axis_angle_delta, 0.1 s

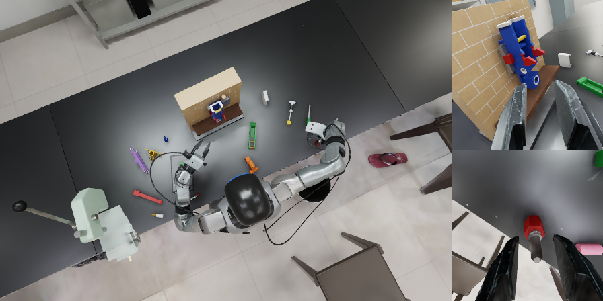R 122 -428 54, 1 0 -100, 66 -75 0, 31. L 285 46 188, 57 -82 1, -78 -55 -30, 23. Camera 17 69 1189, 20 -8 -98, -41 -91 -1

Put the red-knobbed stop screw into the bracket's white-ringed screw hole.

right position: -0.5 -0.2 -0.2; rotation: -0.45 0.75 -0.49 0.8; gripper: 0.0
left position: 0.0 0.0 0.0; gripper: 2.3
